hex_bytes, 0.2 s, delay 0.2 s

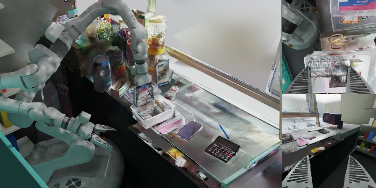R -147 1137 1248, 92 37 -9, -9 -1 -100, 119. L 19 1112 1561, 9 99 -14, 83 0 56, 111. Camera 1236, 0 56 83, 100 0 0

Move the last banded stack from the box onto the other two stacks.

8008008008008008000317E77FF7708008008002B1
